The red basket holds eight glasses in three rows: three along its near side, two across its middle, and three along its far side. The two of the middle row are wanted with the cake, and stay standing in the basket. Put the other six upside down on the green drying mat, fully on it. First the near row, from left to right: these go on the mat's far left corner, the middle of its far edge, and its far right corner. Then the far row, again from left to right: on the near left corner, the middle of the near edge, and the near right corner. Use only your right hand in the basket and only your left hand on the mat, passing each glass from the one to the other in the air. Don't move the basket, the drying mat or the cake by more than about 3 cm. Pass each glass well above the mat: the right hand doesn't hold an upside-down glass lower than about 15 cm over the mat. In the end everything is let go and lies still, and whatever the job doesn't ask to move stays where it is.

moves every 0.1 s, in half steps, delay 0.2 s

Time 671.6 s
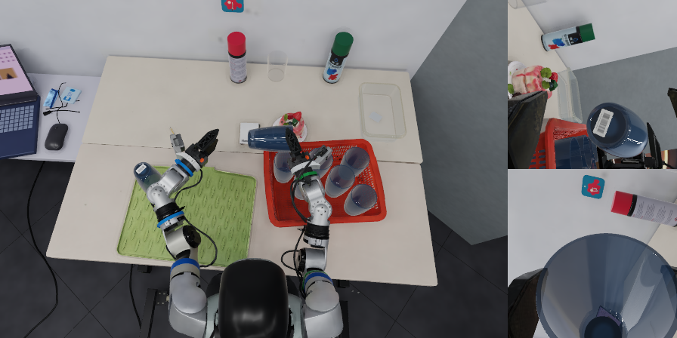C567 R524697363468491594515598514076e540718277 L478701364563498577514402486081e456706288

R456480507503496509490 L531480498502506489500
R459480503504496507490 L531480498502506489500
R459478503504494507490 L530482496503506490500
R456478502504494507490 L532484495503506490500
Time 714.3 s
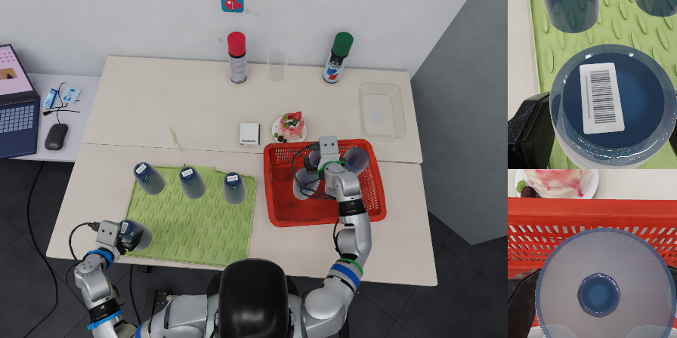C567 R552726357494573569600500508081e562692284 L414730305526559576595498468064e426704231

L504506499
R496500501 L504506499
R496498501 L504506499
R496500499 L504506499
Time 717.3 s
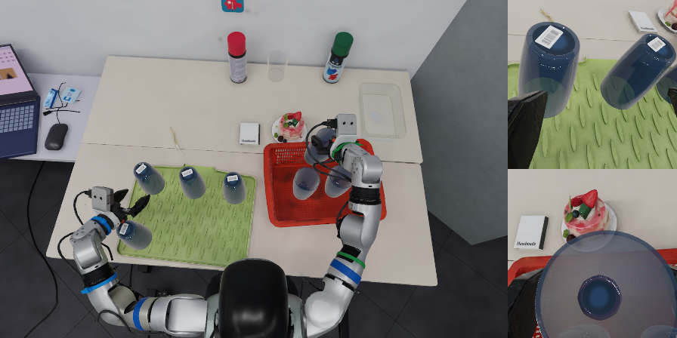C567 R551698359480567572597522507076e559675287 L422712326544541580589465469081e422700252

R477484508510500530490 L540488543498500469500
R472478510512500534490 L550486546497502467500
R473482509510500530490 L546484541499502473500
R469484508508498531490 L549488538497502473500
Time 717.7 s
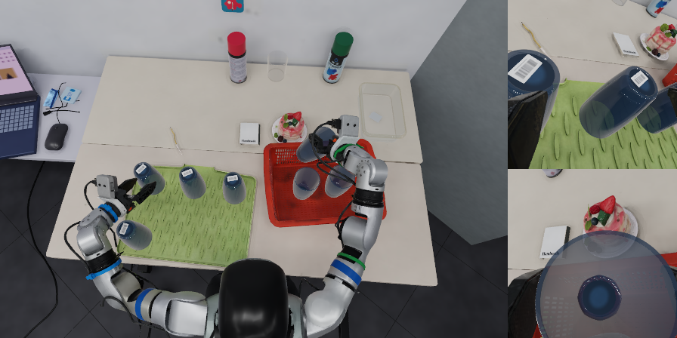C567 R548698360470560574592538506076e561678286 L428709334549533581582451470081e424700259

R463482510510496535490 L558486541498504469500
R467484509508496531490 L555482538499506471500
R467486507507498532490 L557482536499504473500
R461484509508498535490 L566484539499504471500
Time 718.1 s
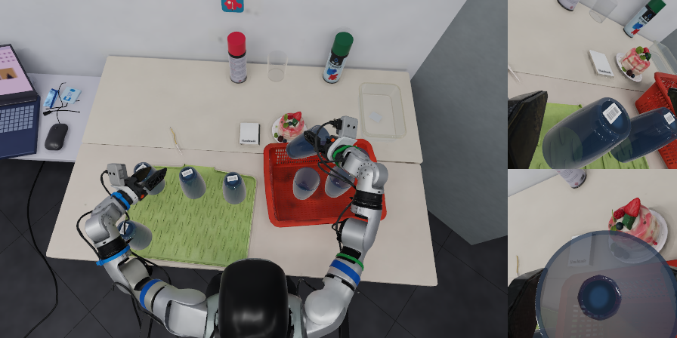C567 R544697361460552576584554507076e561681286 L436706342555524580572438469081e428702267

R463484508507496532490 L564482533499506473500
R463476508509496533490 L558474533499504473500
R460480507506496536490 L565474535498506469500
R462480507507498532490 L561474530499506473500
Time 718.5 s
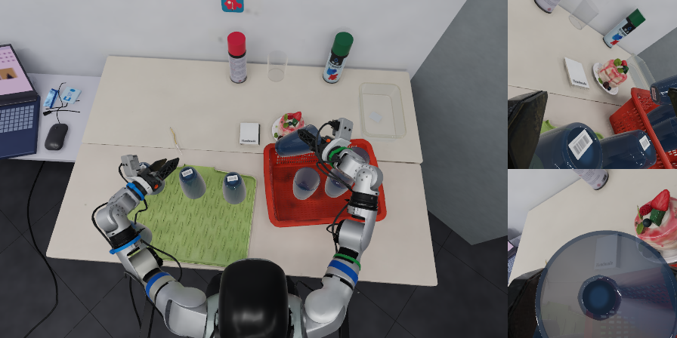C567 R538698362451543576573568508076e560686287 L446705348558517579562427470081e433704274

R463480508505498534490 L563474529499506473500
R458480508507496538490 L572472532498506469500
R464480506507496532490 L564472527499506473500
R464480506505498534490 L563472525497506473500
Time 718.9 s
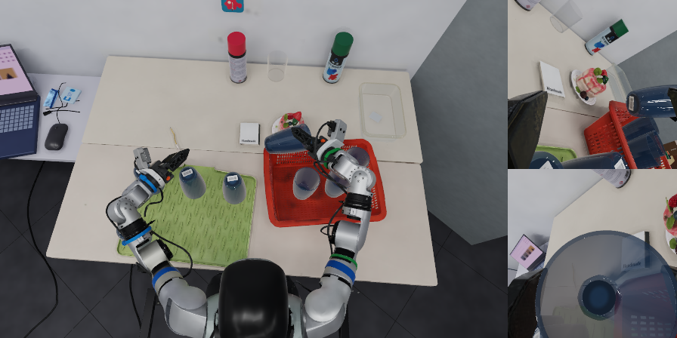C567 R532698363444533576559580509076e558689287 L455703353561509579548417472081e439705279

R458480506505498539490 L572470526496506470500
R466478505507496532490 L565470522498508475500
R468474505507498532490 L561470519497506473500
R465478503506498536490 L568472519495506472500
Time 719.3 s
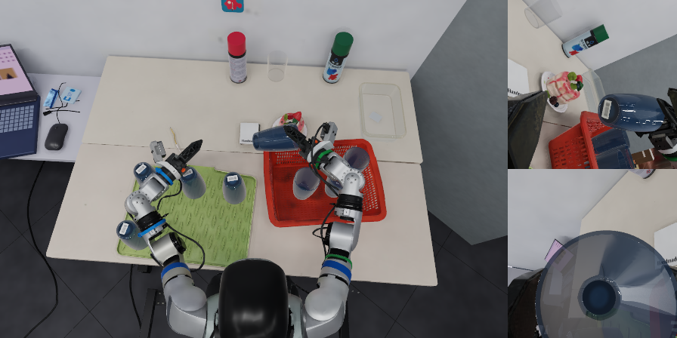C567 R525698364438522575542590509076e555693288 L465701358563502578533409475081e447707284

R469476502507498532490 L562468515499506477500
R473474503507498527490 L554470511499506479500e527500510
R473474501509498527490 L556472509498506482500e526500508
R472478499507498527490 L561472507499508479500
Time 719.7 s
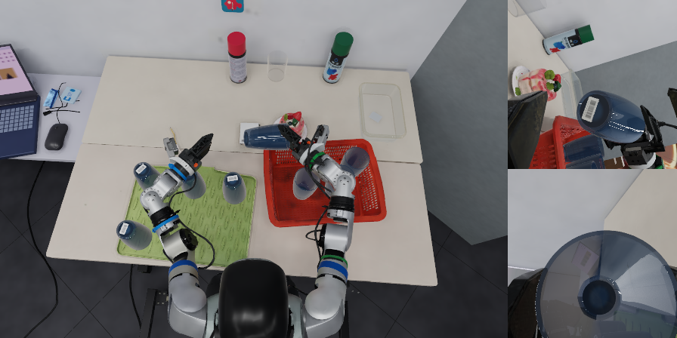C567 R520698365435511575527596509076e553697288 L473700361563496578519404480081e453708286

R478480499506498523490 L559476505499510484500
R480474498506498519490 L549474502502508487500
R483476499506498517490e480510503 L545474502501508491500
R485480499505498515490e482510502 L540474499504506492500
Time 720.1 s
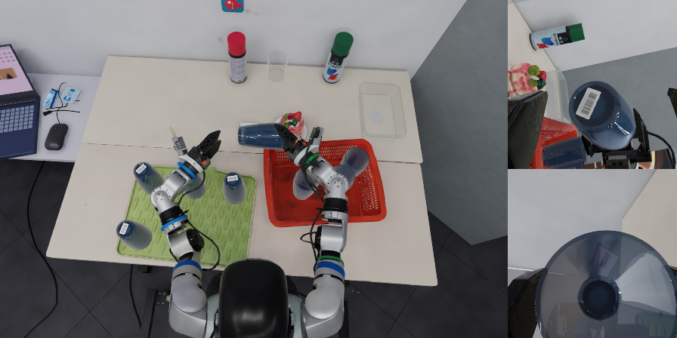C567 R516698365434502575514599510076e550700288 L479700362563493578508402484081e457709286

R486484496506498511490 L535472499504506492500
R491480499507500508490 L537470498506508492500
R486482496507498508490 L537474498504508492500
R489482498507498508490 L537474498504508494500
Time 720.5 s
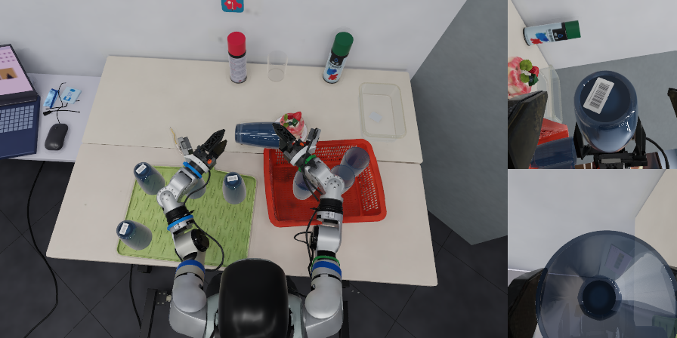C567 R514697365434497575506599510076e548701288 L483700363562491578503401487081e460710286

R491482499506498506490 L533474497506508498500
R493482498505498502490 L525472498506506500500
R493486498 L527470497509508501500
R492482496504498501490 L525470498509508501500
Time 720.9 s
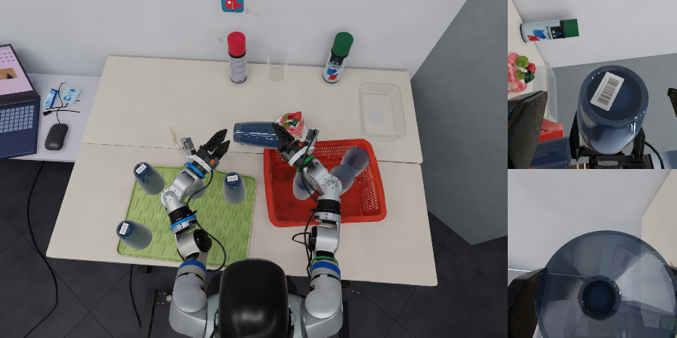C567 R514697365434494575502599510076e547702288 L484701363562491578500401489081e462710286

R492480496507498502490 L526470495509508501500
R493482498507498502490 L520482495504506501500
R497492499 L514490497
R497496499 L508492499
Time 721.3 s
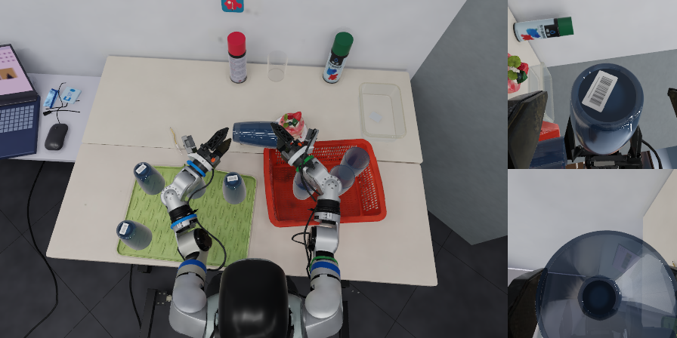C567 R513696365434493575502599512076e546702288 L486698363563489577499401486081e462710287

L504496501
hold
hold
hold
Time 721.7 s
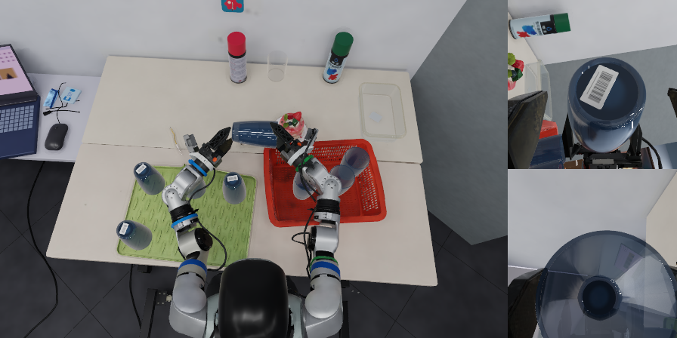C567 R512695365434492574502599513076e546702288 L487697363564488576499401485081e462709287

hold
L523498507
L546496516
L553498520
L546504518
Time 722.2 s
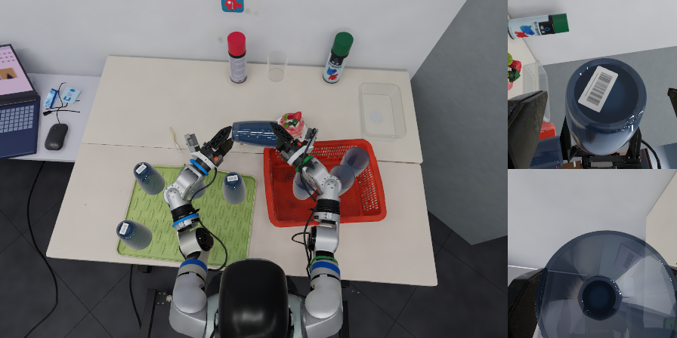C567 R512695365434492574502599513076e546702288 L490696364564487575498401485081e463709287

L529508511
L515506507
L506504504
L504502501
